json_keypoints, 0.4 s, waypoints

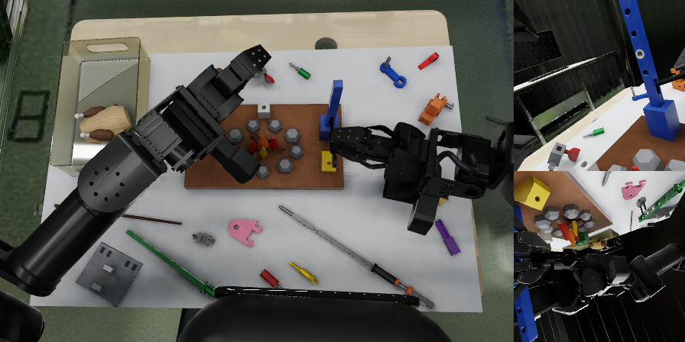R 400 -83 113, 26 96 -7, 29 -1 96, 11. L 527 52 155, 74 -62 -26, 4 43 -90, 105. Camera 137 8 821, 29 6 -96, 1 -100 -6
{"right": {"points": [368.5, -198.2, 122.0, 395.2, -82.6, 98.4, 404.2, -82.8, 128.4]}, "left": {"points": [438.0, 126.1, 186.2, 529.5, 78.9, 98.5, 524.8, 25.3, 210.9]}}

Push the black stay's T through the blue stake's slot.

{"right": {"points": [378.8, -197.7, 121.2, 406.9, -82.0, 103.3, 412.7, -82.2, 122.4]}, "left": {"points": [437.9, 126.1, 186.2, 529.4, 79.0, 98.4, 524.8, 25.4, 210.8]}}
